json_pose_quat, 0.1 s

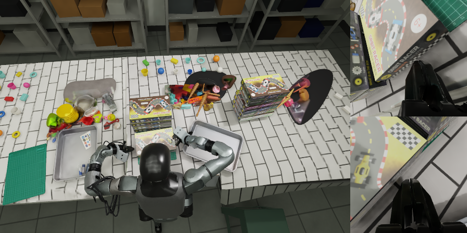R 303 -85 28, 50 49 -71, 77 -64 10, 0. L 230 179 26, 26 -73 -63, -69 32 -65, 0. Camera -146 -48 1065, 49 -2 -87, -3 -100 1
{"right": {"position": [0.303, -0.085, 0.028], "rotation": [0.119, -0.830, -0.410, -0.359], "gripper": 0.000}, "left": {"position": [0.230, 0.179, 0.026], "rotation": [0.049, 0.398, -0.810, 0.428], "gripper": 0.000}}

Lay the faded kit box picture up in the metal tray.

{"right": {"position": [0.304, -0.085, 0.029], "rotation": [0.117, -0.829, -0.411, -0.360]}, "left": {"position": [0.233, 0.180, 0.030], "rotation": [0.044, 0.398, -0.809, 0.431]}}
